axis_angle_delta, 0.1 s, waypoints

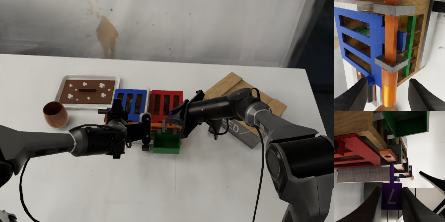R 365 -44 167, 23 78 -59, -96 28 0, 21. L 345 114 136, 70 17 -70, -71 -2 -71, 44. Camera -152 -69 821, 63 5 -77, 8 -100 0

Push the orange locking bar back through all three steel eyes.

right position: 0.4 -0.2 -0.4; rotation: -0.72 -0.04 -0.70 0.8; gripper: 0.0
left position: -1.2 0.4 1.0; rotation: 0.68 0.02 0.73 1.6; gripper: 4.4
